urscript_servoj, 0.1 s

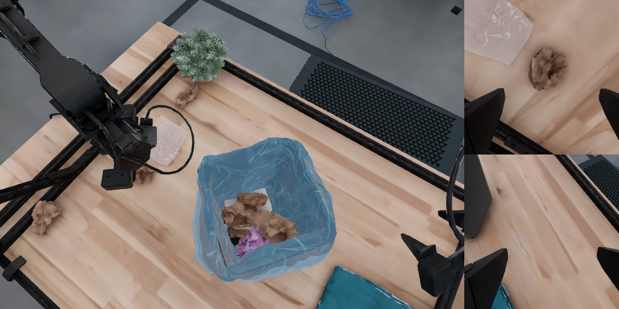R joints -49 47 46 -48 -16 -17, 153 -271 194, 31 60 -74, 89 -45 0, 79. L joints -8 68 50 -70 0 -49, -30 282 106, 0 0 -100, -76 -65 0, 79. Camera -110 -60 710, 33 25 -91, 57 -82 -1
servoj([-0.8527, 0.8229, 0.7983, -0.8393, -0.2773, -0.2971]) # right
rq_move(3) # right
servoj([-0.1422, 1.1940, 0.8697, -1.2212, -0.0065, -0.8629]) # left
rq_move(3) # left

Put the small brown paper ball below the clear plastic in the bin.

rq_move(1) # right
servoj([-0.1392, 1.2131, 0.7660, -1.0972, -0.0104, -0.9436]) # left
rq_move(0) # left
